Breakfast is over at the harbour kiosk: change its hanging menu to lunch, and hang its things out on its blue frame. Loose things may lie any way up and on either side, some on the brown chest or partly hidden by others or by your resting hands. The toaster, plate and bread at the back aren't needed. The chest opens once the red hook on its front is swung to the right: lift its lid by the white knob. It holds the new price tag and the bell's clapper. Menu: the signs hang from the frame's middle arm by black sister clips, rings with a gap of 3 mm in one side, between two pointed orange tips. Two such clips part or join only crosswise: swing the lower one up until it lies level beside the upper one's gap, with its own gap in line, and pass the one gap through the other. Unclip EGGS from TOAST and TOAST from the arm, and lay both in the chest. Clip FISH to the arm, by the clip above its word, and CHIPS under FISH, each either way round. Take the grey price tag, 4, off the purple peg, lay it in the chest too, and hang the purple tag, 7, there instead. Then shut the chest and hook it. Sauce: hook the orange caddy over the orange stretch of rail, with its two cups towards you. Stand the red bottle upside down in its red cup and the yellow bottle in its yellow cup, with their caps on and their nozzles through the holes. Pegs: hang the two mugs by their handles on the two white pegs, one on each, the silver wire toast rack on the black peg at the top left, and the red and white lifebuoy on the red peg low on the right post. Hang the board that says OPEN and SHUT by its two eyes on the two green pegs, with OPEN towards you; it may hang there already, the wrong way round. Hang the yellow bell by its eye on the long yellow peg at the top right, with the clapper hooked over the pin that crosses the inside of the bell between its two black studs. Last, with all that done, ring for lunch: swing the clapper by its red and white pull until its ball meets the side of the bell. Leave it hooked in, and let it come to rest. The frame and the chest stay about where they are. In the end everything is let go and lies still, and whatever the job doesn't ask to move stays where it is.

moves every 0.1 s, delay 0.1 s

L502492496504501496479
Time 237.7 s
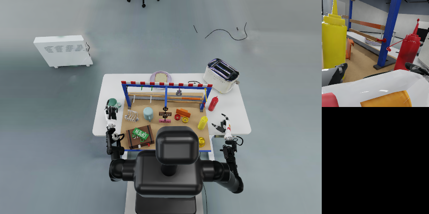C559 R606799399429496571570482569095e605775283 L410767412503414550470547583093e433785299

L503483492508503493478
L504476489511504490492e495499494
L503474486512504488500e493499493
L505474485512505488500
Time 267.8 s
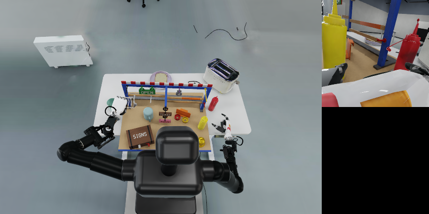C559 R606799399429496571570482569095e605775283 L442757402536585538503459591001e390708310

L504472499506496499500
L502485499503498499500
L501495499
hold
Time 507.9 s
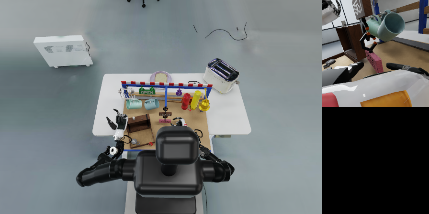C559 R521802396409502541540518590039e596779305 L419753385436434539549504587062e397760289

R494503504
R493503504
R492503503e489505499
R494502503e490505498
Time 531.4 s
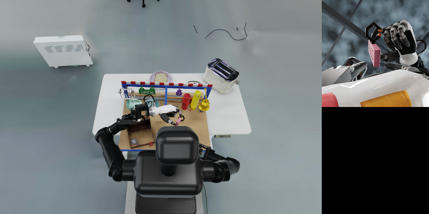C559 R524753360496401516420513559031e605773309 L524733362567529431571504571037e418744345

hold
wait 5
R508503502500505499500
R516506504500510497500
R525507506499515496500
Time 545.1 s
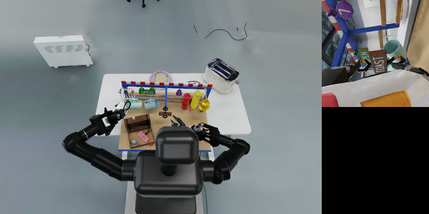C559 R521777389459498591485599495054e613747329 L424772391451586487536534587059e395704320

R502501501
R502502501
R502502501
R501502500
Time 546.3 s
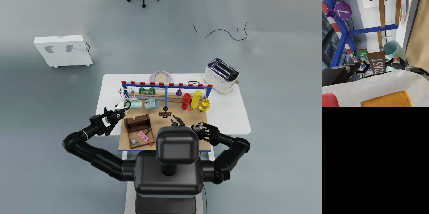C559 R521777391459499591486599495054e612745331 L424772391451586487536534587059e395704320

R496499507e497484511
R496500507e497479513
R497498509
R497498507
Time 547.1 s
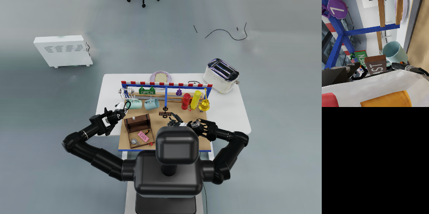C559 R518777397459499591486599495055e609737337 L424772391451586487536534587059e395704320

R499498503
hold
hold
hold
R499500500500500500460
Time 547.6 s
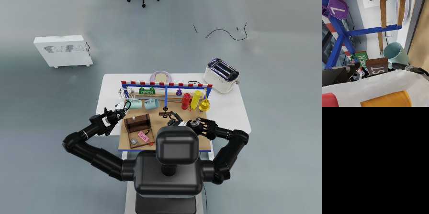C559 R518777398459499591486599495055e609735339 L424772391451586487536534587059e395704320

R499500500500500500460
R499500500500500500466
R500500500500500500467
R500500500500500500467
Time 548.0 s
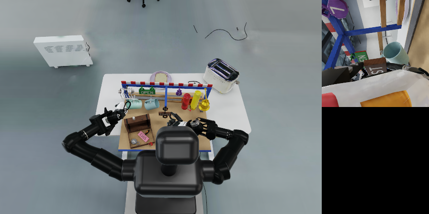C559 R518777398459499591486599495038e609736339 L424772391451586487536534587059e395704320

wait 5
R500500503506500501490
R499499505511500503490
R499501503514499502490
R500499504516499500490
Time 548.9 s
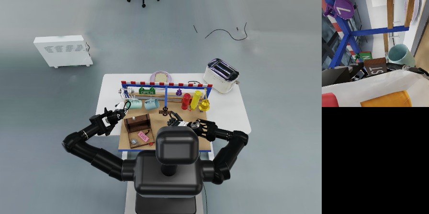C559 R518775400459483590484598511038e609738338 L424772391451586487536534587059e395704320

R501498504517499497490
R502497504517500495490
R503498505517500494490
R503498505517499494490
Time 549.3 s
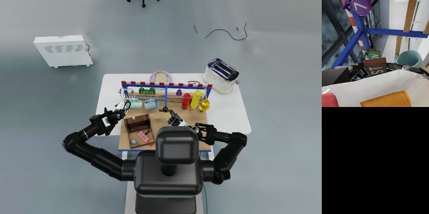C559 R518773402457465583489594533038e609741337 L424772391451586487536534587059e395704320

R504498505516499493490
R503497505516499492490
R503495505516498491490
R503494504516498491490e501509495
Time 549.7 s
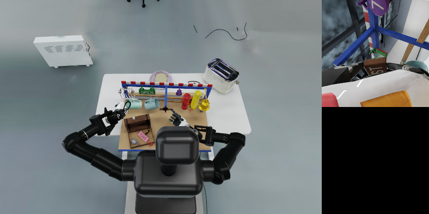C559 R520771405450449570499581558038e608742337 L424772391451586487536534587059e395704320

R503492505516498490490e502509494
R504496504514497490490
R503493504514496489490
R503491504513496488490
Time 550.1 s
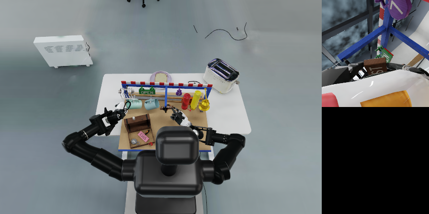C559 R521768406440443556505567574038e608743336 L424772391451586487536534587060e395704320

R502489504513496487490e504495498
R502490503513495486490e505495497
R502491503511495486490
R501490503510495485490
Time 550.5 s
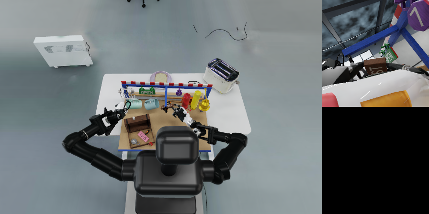C559 R521763408424448539511548587038e610738336 L424772391451586487536534587060e395704320

R500488503510495484490
R500488503509495484490
R498488502507494483490
R497488501507494483490
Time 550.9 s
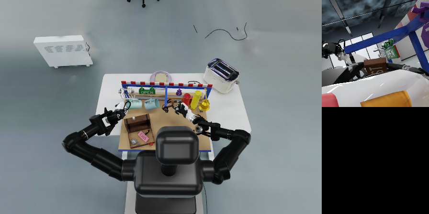C559 R521760408412461528514535593038e611731338 L424772391451586487536534587060e395704320

R496487501506494483490e501478501
R496488501505494482490
R495487501504494482490
R494488500504495482490
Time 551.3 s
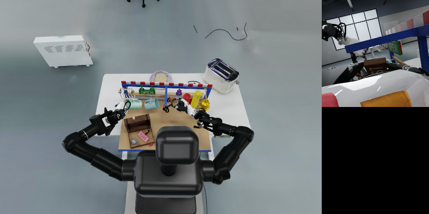C559 R519755409402487516513523596038e610719338 L424772391451586487536534587060e395704320

R494489500503495482490
R494490500502495482490
R494490501501495482490
R493491501501496481490
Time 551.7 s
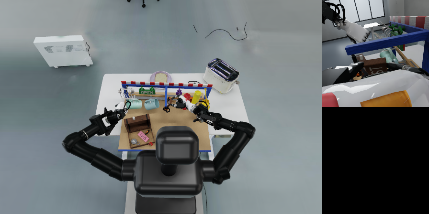C559 R517753409401510510512518598038e607709340 L424772391451586487536534587060e395704320

R493491501501497481490
R493492500501497482490
R494493501501497485490
R495495501500498488490
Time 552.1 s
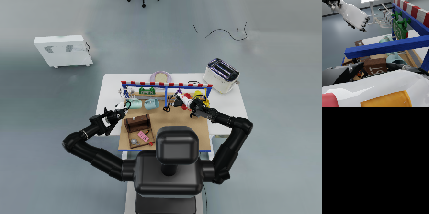C559 R514750409407535506512515598038e600700341 L424772391451586487536534587060e395704320

R497497501500499494490
R499498500
hold
hold
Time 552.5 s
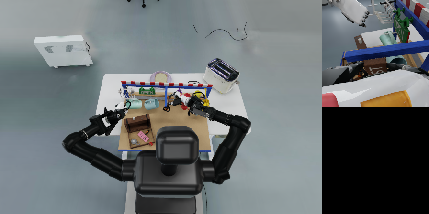C559 R513749409410542505512514598038e596696341 L424772391451586487536534587060e395704320

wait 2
R501500500498500498490
R502499501497499496490
R503498502
R505500500e496489496
R506501499e496488495
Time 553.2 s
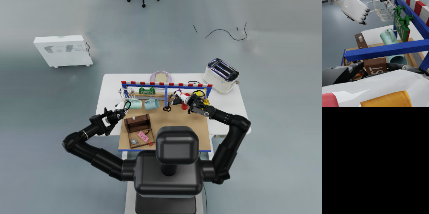C559 R514749409411545503511516598038e595695341 L424772391451586487536534587060e395704320

R505500499
R505500499
R505501499
R503501499
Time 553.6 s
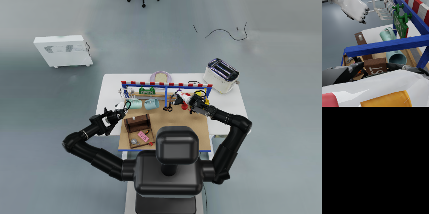C559 R517749409411545503511515598038e595692339 L424772391451586487536534587060e395704320

Re497495498
Re497495499
hold
hold
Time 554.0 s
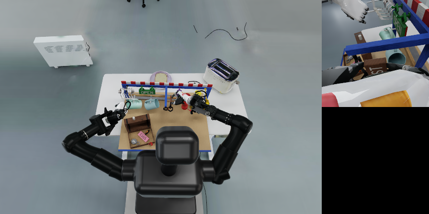C559 R517749410411545503512515598038e595691339 L424772391451586487536534587060e395704320

hold
hold
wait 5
R503500500
R505500500
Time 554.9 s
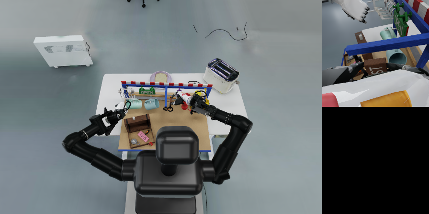C559 R517749409411546503511516598038e595691339 L424772391451586487536534587060e395704320

R506500500
R506500500
R504500500
Re498496498
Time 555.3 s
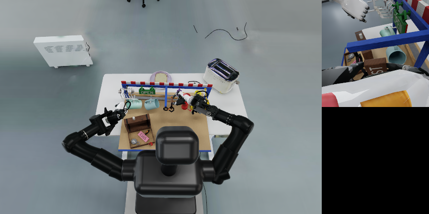C559 R519749409411546503511516598038e596691338 L424772391451586487536534587060e395704320

Re497496499
hold
hold
hold
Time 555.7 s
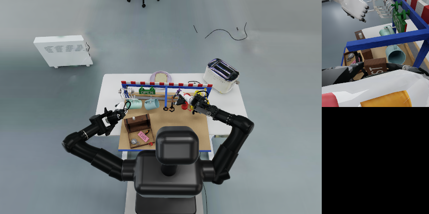C559 R519749409411546503511516598038e597690337 L424772391451586487536534587060e395704320

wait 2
R507498495502496500490 L507496495496499496500
R514497489503492499490 L514492490492497493500
R513496484505488498490 L519487490490496490500
R507495479507484498490 L522487488488495488500
R506495477507483498490 L522487489488494487500
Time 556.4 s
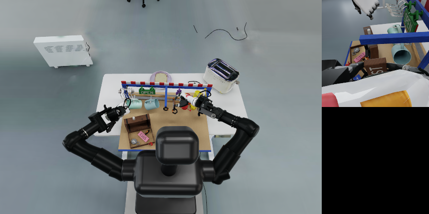C559 R523748402413548490493508599038e603690333 L432769386465589470537542583060e396703322

R506495477506484498490 L522489489488494487500
R506495478506483498490 L520490490489494488500
R506495477507483497490 L520491491489494488500
R506495478507484497490 L520492491488493487500
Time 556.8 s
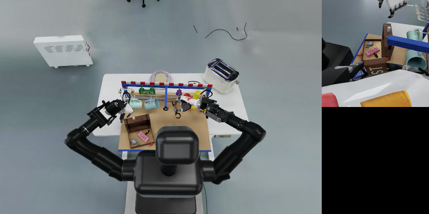C559 R525747393419552474470501595038e608691328 L440765381483587455539548579060e398701324

R505494477507483498490 L519493491488492487500e506493504
R505495478507483498490e512507491 L518494491488492487500e506492504
R505495478507483498490e511507492 L517494493489492488500
R505495477506483498490 L518495493488492488500
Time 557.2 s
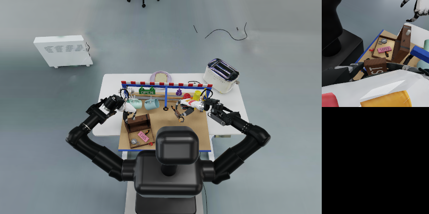C559 R527745383430559460446493584038e612692324 L449762377507579439541554574060e400700326

R505495478507483498490 L517496492488492489500
R505494479507483498490 L517497493488491489500
R505494479507483498490 L517497493488491489500e505496504
R505494481507485498490 L516498493487491489500e505494504
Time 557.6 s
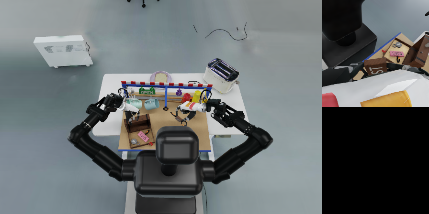C559 R529743371446566448423487563038e614693322 L458760373531561427543560568060e401701328

R505494483506486498490 L515498494487491490500
R504495486505488499490 L516498494487491490500
R503496490504491499490e504506499 L516499493487491491500
R501497496503496500490e504507500 L515500493486491491500
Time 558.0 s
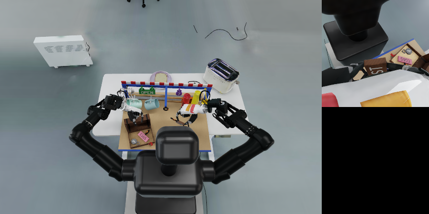C559 R531742365457571444414485548038e615693321 L465759371547543423544564563060e402700329

L515501493486491491500
L515501493486491492500e506497505
L516501493485492492500e507496506
L516500493485492492500
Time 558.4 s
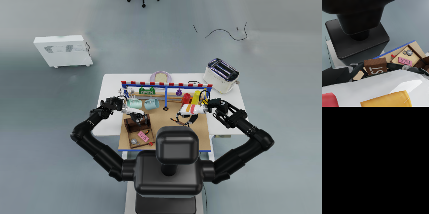C559 R531741364458572444413484546038e616695321 L472758368562519424546570555060e403701331

L516500494485491493500
L515501493485492493500
L516502493485492493500
Re503507501 L516502493484492494500
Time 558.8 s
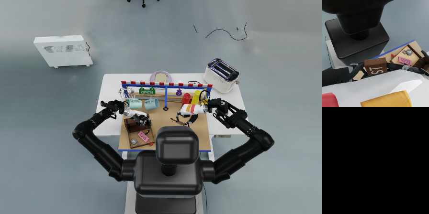C559 R531741364458572445413484546038e616695321 L479757366573494431548575545060e405701334

Re503508501 L515502493483493494500
L515502493483493494500
L516503493483492495500
L516502493483493495500
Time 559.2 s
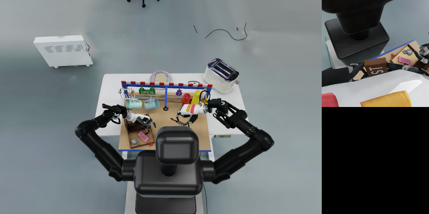C559 R531741364458572445413484546038e617696321 L487756364579469447552580531060e407703337

L515502493483493495500
L515502494483493495500
L516502494482494495500
L516503494482494495500
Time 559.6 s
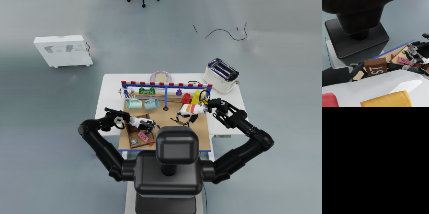C559 R531741364458572445413484546038e617697321 L493756362580453463556581518060e409705339

L515503494483494496500e501513506
Re503507501 L515503495482495496500e500515505
Re503507501 L516501496482495494500
L516503496482495495500
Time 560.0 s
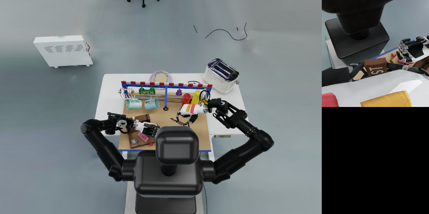C559 R531741364458572445413484546038e618698321 L500757361578440485561579502060e411709342

L516503496482495495500
L515503496482495496500
L515503496482495496500
L515504496482496495500e503518505
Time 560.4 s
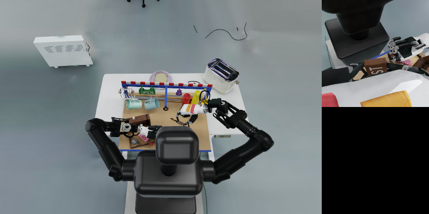C559 R531741364457572445413484546038e618698321 L507757360573432511568572486060e414715346

L515504497482496495500e503521504
L515503499482495494500
L515503498482496494500
Re502506501 L515504499482496494500
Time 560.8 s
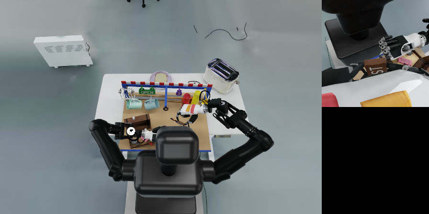C559 R531741364458572445413484546038e618699321 L513759360566433534575560474060e416722348

Re502507501 L515503500482496493500
L515504500483496493500
L513504500485496494500e504523500
L509502500490498496500e500518498
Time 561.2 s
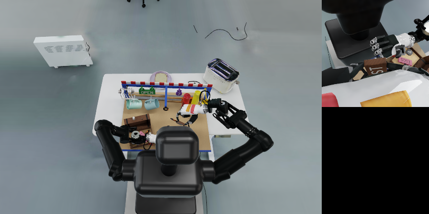C559 R531741364458572445413484546038e618700322 L519760361558437552582547466060e420728350

L507502501491498496500
L507502502492497496500
L506502502492498496500
L504501502494498497500
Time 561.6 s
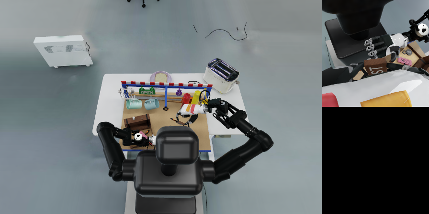C559 R531741364458572445413484546038e618700322 L522761362553442562585538464060e421734350

L505502502494498497500
L506502503493498497500
Re502506501 L504501501495499497500
Re502506501
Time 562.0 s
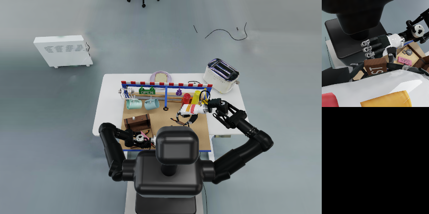C559 R531741364458572445413484546038e618700322 L524762362548446569588530462060e423737350

hold
hold
hold
hold
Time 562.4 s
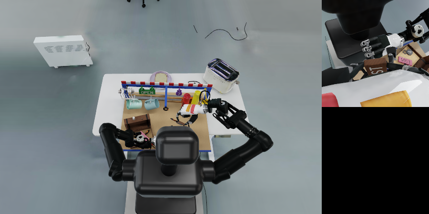C559 R531741364458572445413484546038e619701322 L524762362548446569588530462060e423738350

hold
hold
hold
hold
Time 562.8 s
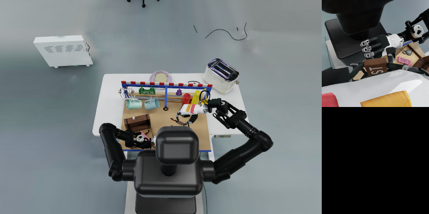C559 R531741364458572445413484546038e619701322 L524762363548446569588530463060e423738350

L503496505
L506492510
L508490512
L508490511
L507491510
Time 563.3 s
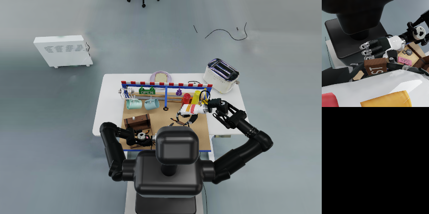C559 R531741364458572445413484546038e619701322 L526759367547446569588529463060e424736351

L506492509501499501500
L504496505
L502498501
hold
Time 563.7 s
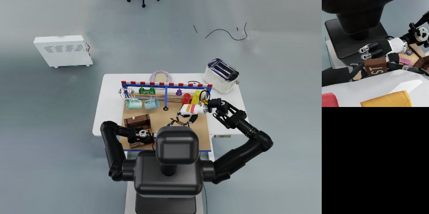C559 R531741364458572445413484546038e619701322 L528757369547445569588530464060e425735352

hold
hold
L500500500500501500460
L500500500500500500460
L500500501500500500464
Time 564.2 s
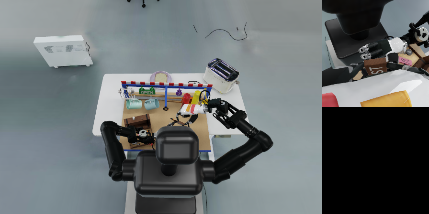C559 R531741364458572445413484546038e619701322 L528756369547446569588530463036e425734352

L500501501500500500470
L500501501500500500470
L499500500500500500470
hold
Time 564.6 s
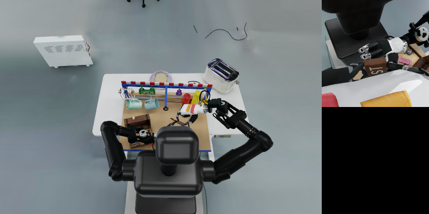C559 R531741364458572445413484546038e619701322 L528756369548446569588530463036e425734352

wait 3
R500500500500500500529
R500500500500500500529
R500500500500500499520
R500500500500500499505
hold
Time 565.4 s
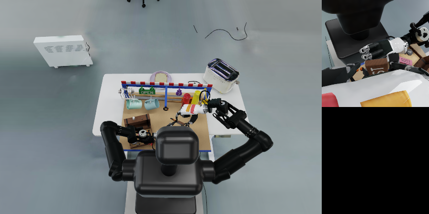C559 R531741364458572445413484546054e619701322 L528757370547446569588530463036e425734352

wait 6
R505492506
R510484512
R510483513
R507486510
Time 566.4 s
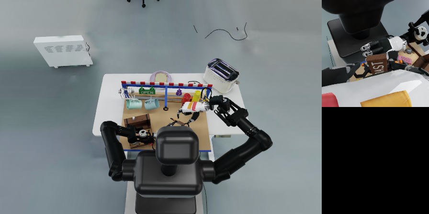C559 R534737368458572445413485546054e618701323 L528757369547446569588530463036e425734352

R503493505
R501497502e501504502
hold
hold
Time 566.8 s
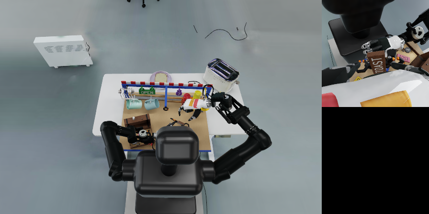C559 R535734369458572445413484546054e618701323 L528757369547446569588530463036e425734352

hold
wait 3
R512505503500504497500 L492507499494498500490
R525510505501508493500 L484513498489497501490
R532512506501510491500 L479516498487497501490
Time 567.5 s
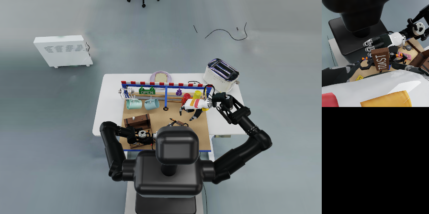C559 R540737371459575448415489551054e619701321 L525759369546451574589527463036e423735350

R532511506502510491500 L478517498486496501490
R528510505502509492500 L481516498488497501490
R527510505501509492500 L481515497488497501490
R530511506501510491500 L479516498487496501490
